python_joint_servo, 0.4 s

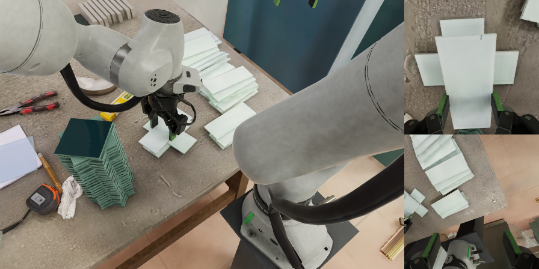R joints -13 -25 -30 -134 -5 107 -11, 299 -587 322, 2 16 -99, -44 -89 -15, 91. L joints -41 34 -18 -106 19 132 5, 343 -208 54, 1 11 -99, -96 -29 -4, 64. Camera -122 -1 710, 48 -35 -80, -59 -81 1
right.servo_j([-0.234, -0.432, -0.527, -2.338, -0.080, 1.873, -0.196])
right.gripper.move(0.091)
left.servo_j([-0.707, 0.590, -0.313, -1.856, 0.329, 2.312, 0.090])
left.gripper.move(0.064)

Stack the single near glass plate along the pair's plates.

left.servo_j([-0.696, 0.674, -0.317, -1.778, 0.309, 2.301, 0.121])
left.gripper.move(0.023)
